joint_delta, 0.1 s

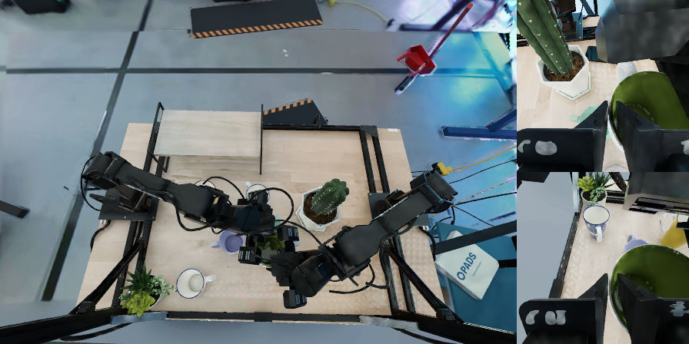R joints 33 106 95 -38 21 19, -217 -13 240, -3 70 -71, 99 9 5, 9. L joints -18 101 90 -33 -10 -8, -128 -17 249, -6 -72 -69, -99 11 -2, 8. Camera -253 21 932, 41 0 -91, 2 -100 0

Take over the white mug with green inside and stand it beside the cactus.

R500500500499500500491 L500500500500500500492
